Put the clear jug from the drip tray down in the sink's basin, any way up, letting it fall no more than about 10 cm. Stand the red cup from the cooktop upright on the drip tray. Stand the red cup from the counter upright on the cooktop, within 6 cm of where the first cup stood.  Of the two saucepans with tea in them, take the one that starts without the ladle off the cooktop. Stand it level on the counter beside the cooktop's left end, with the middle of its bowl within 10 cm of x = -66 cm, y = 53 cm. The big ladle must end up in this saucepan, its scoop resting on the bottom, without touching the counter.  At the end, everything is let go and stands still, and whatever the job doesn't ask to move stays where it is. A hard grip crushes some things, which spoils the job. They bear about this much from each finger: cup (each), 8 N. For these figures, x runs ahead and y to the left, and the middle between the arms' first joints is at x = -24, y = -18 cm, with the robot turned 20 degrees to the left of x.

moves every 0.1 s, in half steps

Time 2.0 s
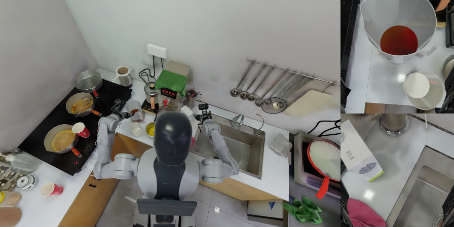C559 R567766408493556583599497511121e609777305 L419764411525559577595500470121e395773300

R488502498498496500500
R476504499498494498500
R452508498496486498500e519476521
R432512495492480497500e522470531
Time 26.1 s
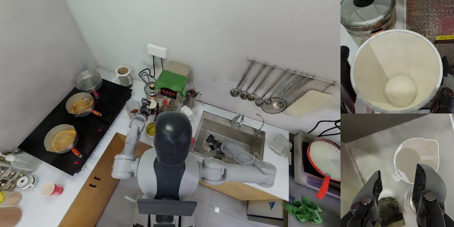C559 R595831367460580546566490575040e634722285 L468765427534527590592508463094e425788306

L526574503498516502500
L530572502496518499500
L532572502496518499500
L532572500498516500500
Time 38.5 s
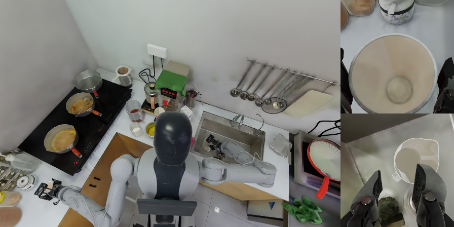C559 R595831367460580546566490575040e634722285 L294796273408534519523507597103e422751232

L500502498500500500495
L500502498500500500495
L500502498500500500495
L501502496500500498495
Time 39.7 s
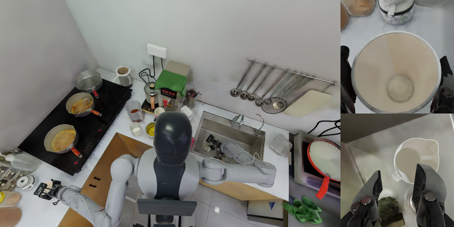C559 R595831367460580546566490575040e634722285 L294794273408535519523507597094e423750232

L511426495
L507446495
L502480496
L502500496
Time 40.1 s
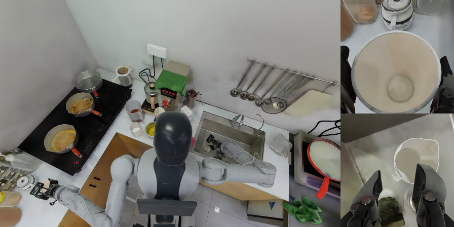C559 R595831367460580546566490575040e634722285 L295786273408534519523507597094e424746230

hold
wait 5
L501492506
L504482515
L510450546
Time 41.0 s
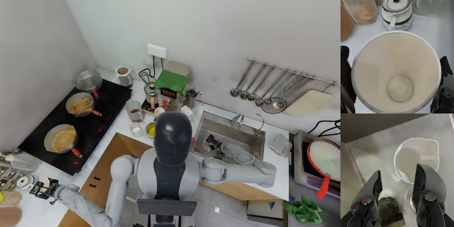C559 R595831367460580546566490575040e634722285 L296783275408535518521507597094e424745229

L517424571500498500500
L520412593
L522416598e462466499
L524424596e457468505
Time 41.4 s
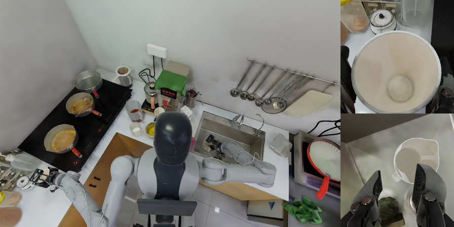C559 R595831367460580546566490575040e634722285 L300768291408535516520507598094e419740229

L524432594
L526438594500506502500
L528442596500508502500
L527450586500510502500
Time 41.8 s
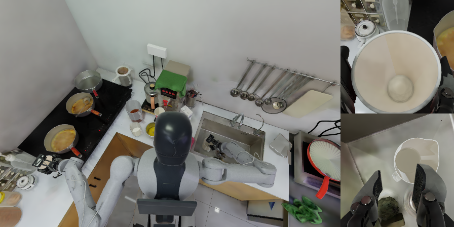C559 R595831367460580546566490575040e634722285 L306756308408535519522507597094e410736232

L525458574500510502500e467510520
L522464563500508502500e471520522
L523462568504512501500
L525464568502514500500
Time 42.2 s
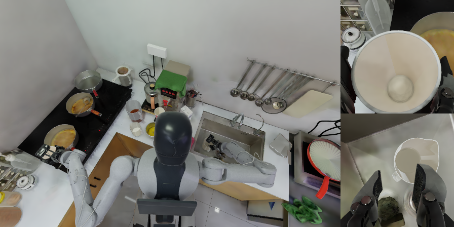C559 R595831367460580546566490575040e634722285 L311749321410535525529507596094e404737236

L526466564500512502500
L530472566500516502500e475520525
L531476569500518502500e478534527
L532476567502518500500
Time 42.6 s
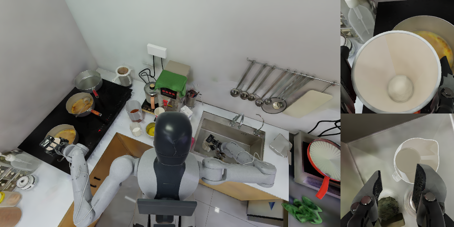C559 R595831367460580546566490575040e634722285 L317744334413535534539508592094e399740240

L538486567502522500500
L540492566502522500500e489534523
L540498566500522500500e490542527
L540502568502526500500
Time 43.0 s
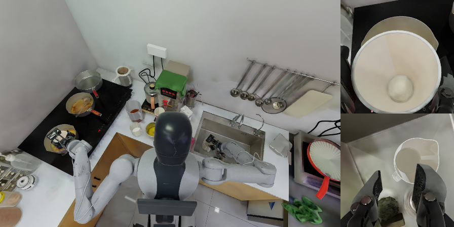C559 R595831367460580546566490575040e634722285 L324743347419534548553507585094e396744244

L540510566502528500500
L538516561502526500500
L536524561500526500500e499534520
L532532561500528500500e501536520
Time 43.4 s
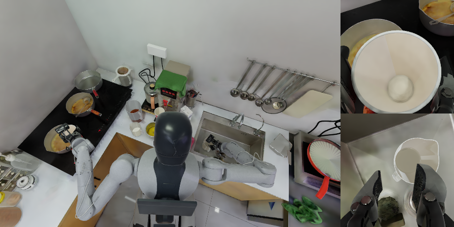C559 R595831367460580546566490575040e634722285 L332746360430534563569508572094e396749247

L525534554502524498500
L520544549500524498500
L519548553500526500500
L518550551500526500500
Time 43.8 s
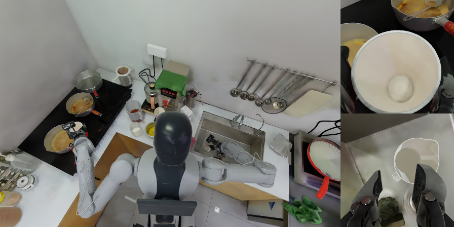C559 R595831367460580546566490575040e634722285 L337755370443533575581507558094e396752249

L510552544500522498500
L502550533498516498500e496516516
L501544526498512500500e498516514
L501532522502510500500
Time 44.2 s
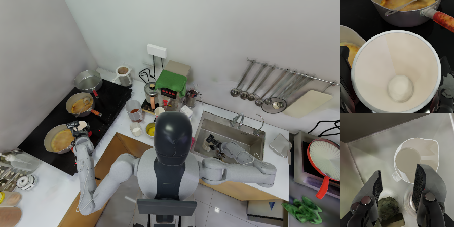C559 R595831367460580546566490575040e634722285 L338764377452534581587507548094e395754252

L502526518500510500500
L500518512500506500500
L501514506
L501516504
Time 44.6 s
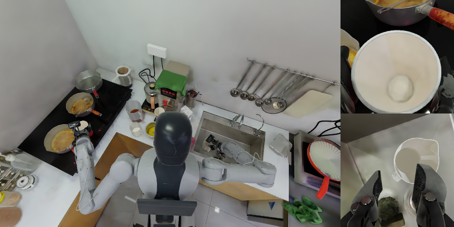C559 R595831367460580546566490575040e634722285 L338768379455534583589507545094e395755253

L500516502
L500514500
L500512500
L500510502
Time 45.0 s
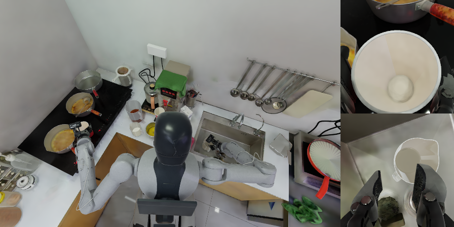C559 R595831367460580546566490575040e634722285 L338770379455534583589507545094e395755253

L500510502
L500510500
L500508500500500500520
L500504500500500500520
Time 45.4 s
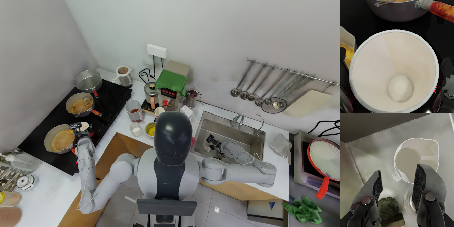C559 R595831367460580546566490575040e634722285 L338771379455534583589507545106e395755253

L498502502500500500513
hold
hold
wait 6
L516480474
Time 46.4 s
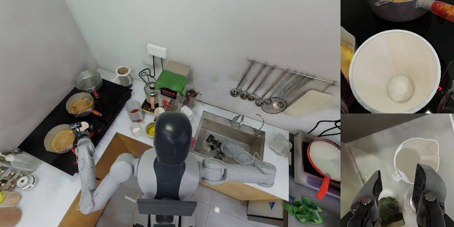C559 R595831367460580546566490575040e634722285 L339771378455534583589507545113e396755252

L529460445
L522458436503500494500
L507466442506498489500
L488474438511496479500
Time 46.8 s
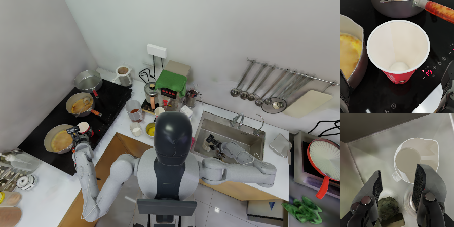C559 R595831367460580546566490575040e634722285 L342764369457534584589502545113e403754245

L478476433516498472500
L467482431518494468495
L464488433519494466495
L470492440517496466486
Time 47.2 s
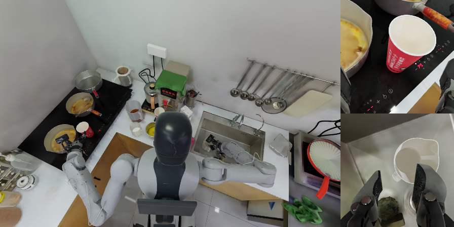C559 R595831367460580546566490575040e634722285 L338761355466532588586472543107e411756240

L469496442517494466488
L472500448517496466483
L474504450515496466489
L476506453515496466485e500478486
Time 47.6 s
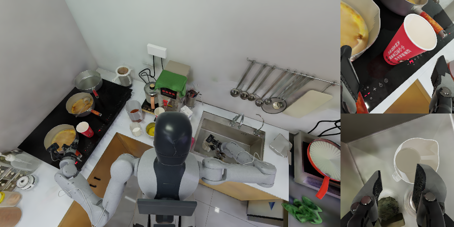C559 R595831367460580546566490575040e634722285 L333761345472529592574446539087e412756239

L478508453515496464489e496470483
L478514455511498463486
L481514459511500465490
L481512461511498463486
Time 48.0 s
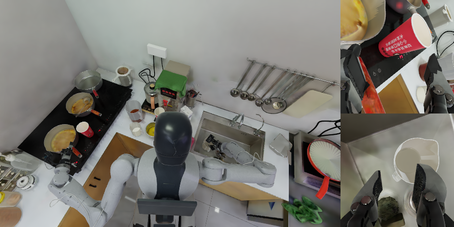C559 R595831367460580546566490575040e634722285 L330764337479527594556424534070e411752238

L483514463511498463490e487468490
L486516466511498465486e483462488
L489526464507500463490
L492526469507500461491
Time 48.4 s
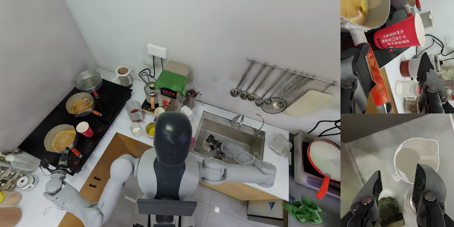C559 R595831367460580546566490575040e634722285 L328767330486524596533410527054e408748237

L491526473509500463495
L497528477509500463500e482482502
L498530482509500461500e482478502
L504540482505502460500
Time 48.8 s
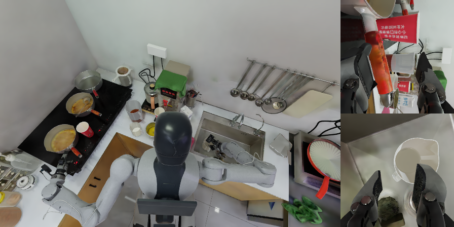C559 R595831367460580546566490575040e634722285 L327773326493520598507402520051e405746238

L506542487505500462500
L507540493507500465500
L508534497506502467500
L506524499505502476500e485496508
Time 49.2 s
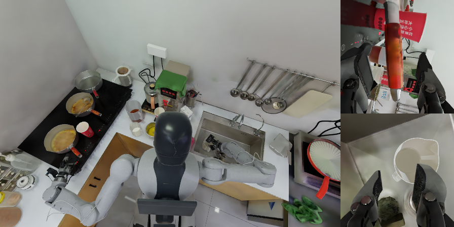C559 R595831367460580546566490575040e634722285 L329780325498517599483403516051e403748240

L503512508502500488500e487490504
L502510512
L502506514501502496500
L502504514
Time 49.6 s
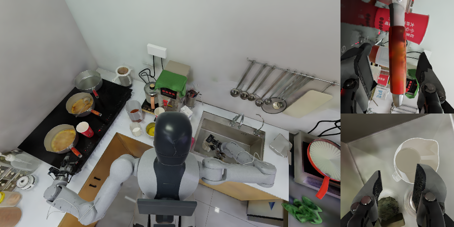C559 R595831367460580546566490575040e634722285 L329782327499517599479404516051e401747241

L502504512
L500502512
L502502512500500498500
L502502512
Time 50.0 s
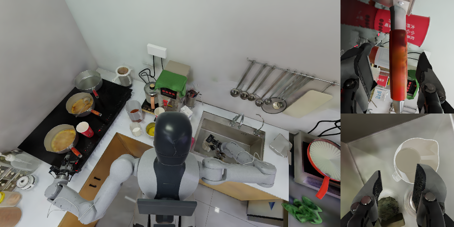C559 R595831367460580546566490575040e634722285 L329783329499516599478404516051e401748242

L503502506
hold
hold
hold
L502504531
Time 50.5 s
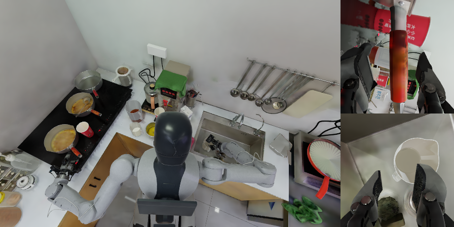C559 R595831367460580546566490575040e634722285 L329783329499516599478404516051e401748242

L500508559501500496500
L503506571
L502506559
L504506549
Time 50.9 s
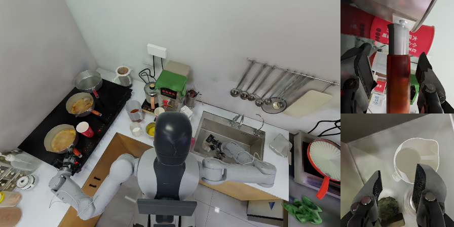C559 R595831367460580546566490575040e634722285 L329785342499516599476404515051e398751247

L503502527500500500460
L503500508500502500460
L500500500500500500463
L500504498498500500472
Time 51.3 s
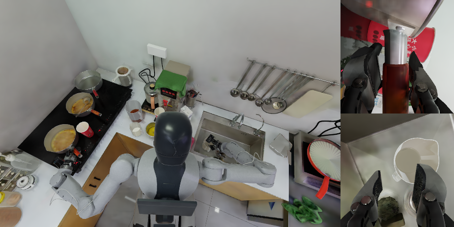C559 R595831367460580546566490575040e634722285 L329784345499516599476404515029e397751248

L500504498498500500472
L500504498498500500472
L501490496500500502490
L499476494501500504490
L492454483
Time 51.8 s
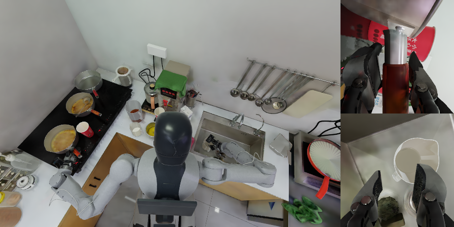C559 R595831367460580546566490575040e634722285 L329783343499517598477404517029e397750247

L487436474
L490448485506500503490
L494466499507500505490e502504500
L499478506508502503490
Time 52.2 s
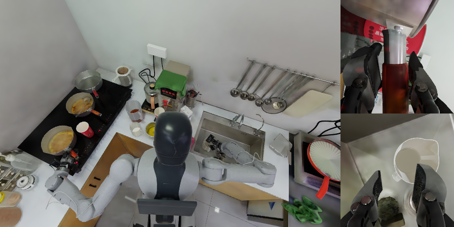C559 R595831367460580546566490575040e634722285 L328779340499518598477404518029e398748245

L497474508508500503490
L495474505508500503490
L497476506508500503490
L499484504
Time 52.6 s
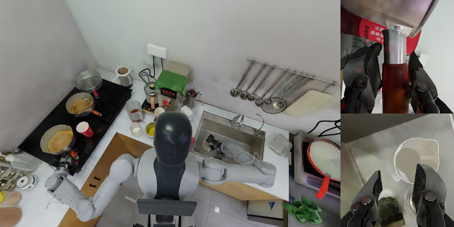C559 R595831367460580546566490575040e634722285 L328777340499516599477404515029e398749245

L499490504
L500492502
L500496502
hold
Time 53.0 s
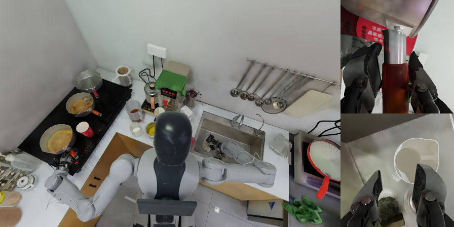C559 R595831367460580546566490575040e634722285 L328776341499515599478404514029e399749245

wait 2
L500498484500496500490
L500496468500492500490
L499498443498488500490
L501498430498484500490
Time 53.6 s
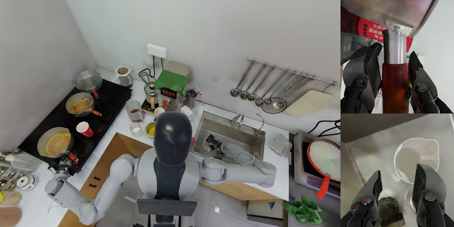C559 R595831367460580546566490575040e634722285 L328775333493515599477403513029e403748241

L502496426498484500490
L504496426498484500490
L504496426498484500490
L502498426500482500490e545474467
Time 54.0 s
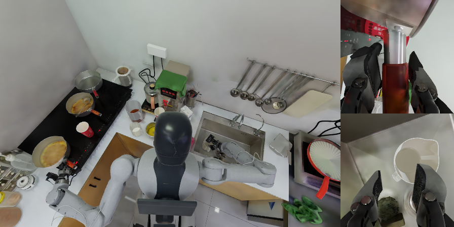C559 R595831367460580546566490575040e634722285 L328774320483515597476404511029e412747234

L502500424500482500490e544470469
L506506424496484499490
L508508424496484498490
L506506424498482500490
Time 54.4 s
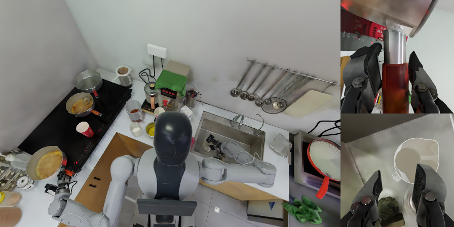C559 R595831367460580546566490575040e634722285 L329774304469515594475404507029e422742229

L504508424498482500490
L504512426498484500490e536478485
L504516426498484500490e532480486
L508526424498482498490
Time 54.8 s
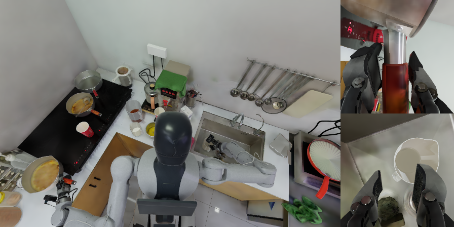C559 R595831367460580546566490575040e634722285 L329775292460514591475403504029e429740226

L508530422498482498490
L507534428498484498490
L509542433498486498490
L510548437498486498490
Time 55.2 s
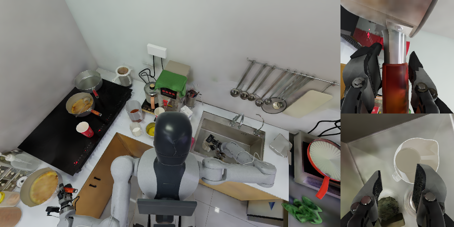C559 R595831367460580546566490575040e634722285 L331782276449515585474403501029e436742226

L509556445498486498490
L508564451498488498490e503514504
L510566457498490498490e499516506
L508568473498494498490
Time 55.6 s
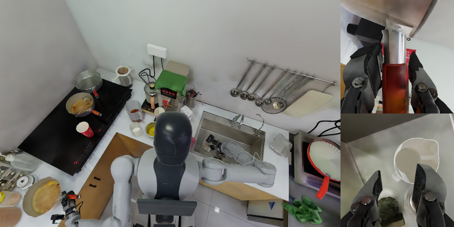C559 R595831367460580546566490575040e634722285 L332794267442515580474403499029e437746227

L505564491
L504556499
L502544498
L501536496
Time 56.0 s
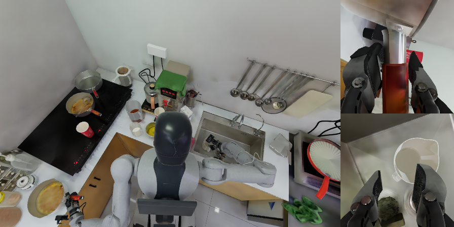C559 R595831367460580546566490575040e634722285 L332803266442515580474403499029e434751230

L502530498
L502526500
L504522501
L504518501
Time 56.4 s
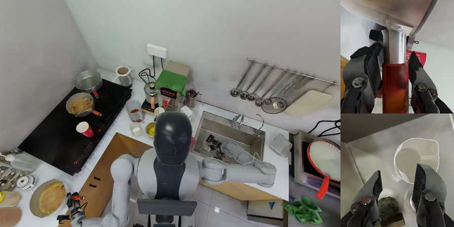C559 R595831367460580546566490575040e634722285 L332808266441515580474403499029e433753232

L502516498
L502516498
L502512500
L504512501
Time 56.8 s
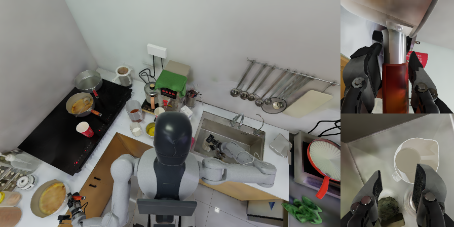C559 R595831367460580546566490575040e634722285 L332809266441515580474403499029e432755232

L502512500
L502512498498502498522
L502508498498502498522
L504508499498500498518
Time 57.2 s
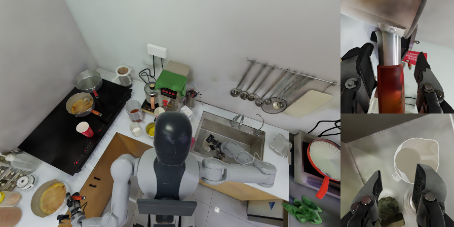C559 R595831367460580546566490575040e634722285 L331809266442513580476403498048e431755233

L508516497
L510516497497500494500
L508514497497500494500
L504508497
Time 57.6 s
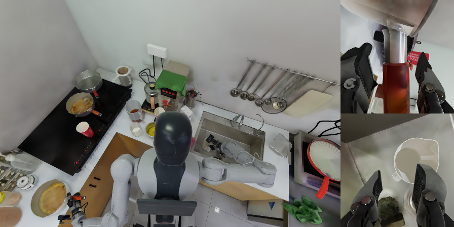C559 R595831367460580546566490575040e634722285 L332810266442515580474403499050e432755232

L502504498
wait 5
L517496476
L534490452
L536490440
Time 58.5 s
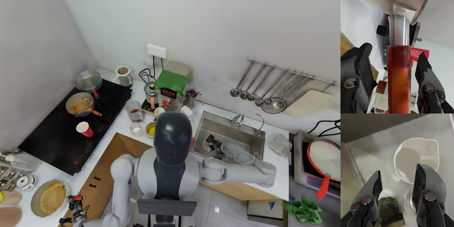C559 R595831367460580546566490575040e634722285 L337810261443516580473404500050e433753231

L519486444493502505500
L507484446487508508500
L488476456480512512500
L476472469476516513500
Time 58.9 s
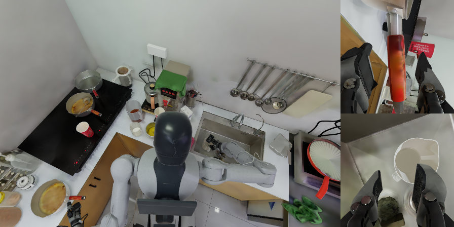C559 R595831367460580546566490575040e634722285 L339807251446520581477403509050e432751230

L469458492474520517500
L465448508471522518500
L466444532473524519500
L466444548475524521500
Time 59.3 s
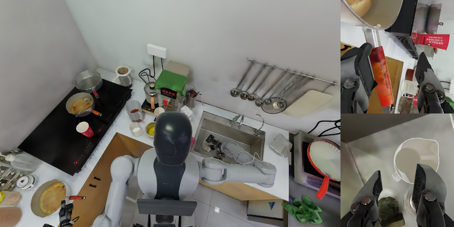C559 R595831367460580546566490575040e634722285 L332797254456532584494406533050e425742228

L472454561479522519500
L477462566482522518500e479456493
L484470558484518514500e480466497
L486478561486518512495
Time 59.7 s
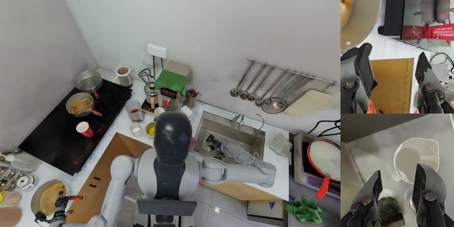C559 R595831367460580546566490575040e634722285 L328791265464538585510411545049e421734227

L485478567488518513495
L485476573488518515500
L487478571488516515500
L487480573490518513500e483500506
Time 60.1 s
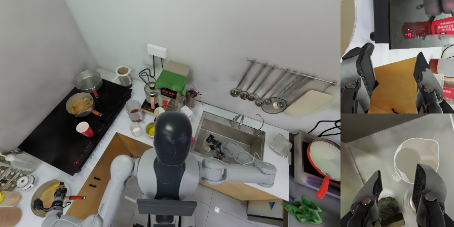C559 R595831367460580546566490575040e634722285 L325787279469543585524417551045e417730227

L489480571490518513500e481506510
L486480575492516515500
L488482575492516513500
L490482575490516513500
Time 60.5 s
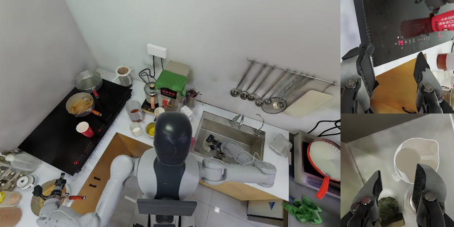C559 R595831367460580546566490575040e634722285 L322784293475547585537424553045e413731229

L488484573490516513500
L490484575492518513500e470510516
L490486573492516513500e469514518
L492482578494516513495
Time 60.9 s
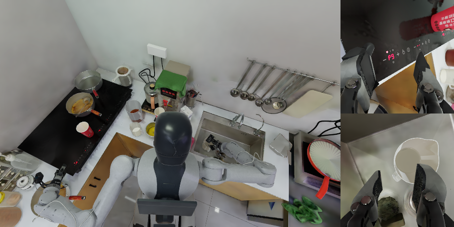C559 R595831367460580546566490575040e634722285 L320782307479551584549431554045e407731232

L492484578494516513495
L492484576493516511500
L492484576493516511500
L492484576492518513500e462510529
